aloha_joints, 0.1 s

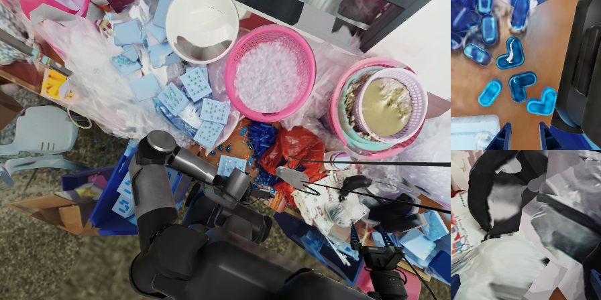R joints 25 -16 -49 -107 95 -73 17, 236 -427 153, 76 27 -60, 35 -94 2, 101. L joints -47 49 -85 -128 -142 -66 -107, 169 74 64, 3 -24 -97, -98 -20 2, 21. Camera 228 191 993, 6 3 -100, 43 -90 0
[-0.820, 0.857, -1.479, -2.237, -2.486, -1.151, -1.865, 0.21, 0.436, -0.272, -0.850, -1.862, 1.658, -1.268, 0.291, 1.00]

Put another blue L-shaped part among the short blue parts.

[-0.801, 0.982, -1.424, -2.157, -2.462, -1.056, -2.066, 0.20, 0.436, -0.272, -0.850, -1.862, 1.658, -1.268, 0.291, 1.00]
